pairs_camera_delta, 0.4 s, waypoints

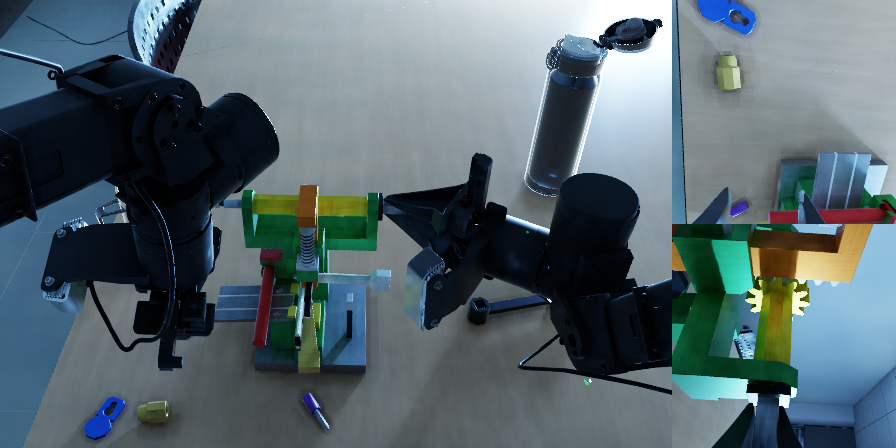R 61 -16 680, -85 -34 40, 0 -77 -64, 10. L -134 80 623, -12 60 79, -3 -79 61, 33. Camera 600, 0 -76 -65

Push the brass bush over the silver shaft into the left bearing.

R: position x=-2 y=+1 z=+0 rotation rx=-0.2 ry=-0.3 rz=-0.2 grip=-10 | L: position x=-24 y=+62 z=+34 rotation rx=-12.1 ry=-8.6 rz=+1.9 grip=+1
